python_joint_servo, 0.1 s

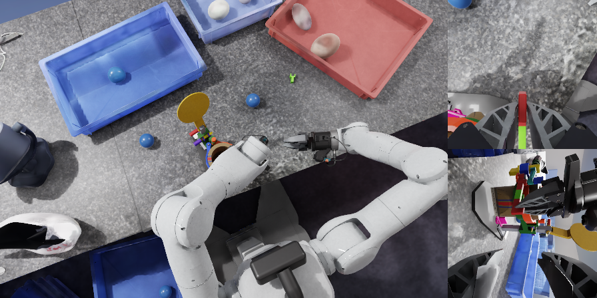R joints 58 -26 -113 -101 -35 -33 -60, 361 -263 197, 40 88 -26, 17 21 96, 44. L joints 141 97 -139 -94 -143 37 9, 368 -127 164, 14 -20 -97, -89 -45 -4, 8. Camera 191 77 1257, 22 -10 -97, -41 -91 0
right.servo_j([1.016, -0.459, -1.964, -1.763, -0.617, -0.572, -1.054])
right.gripper.move(0.044)
left.servo_j([2.468, 1.685, -2.419, -1.640, -2.495, 0.654, 0.162])
left.gripper.move(0.008)

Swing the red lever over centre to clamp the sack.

right.gripper.move(0.043)
left.servo_j([2.460, 1.692, -2.405, -1.636, -2.540, 0.649, 0.185])
left.gripper.move(0.000)
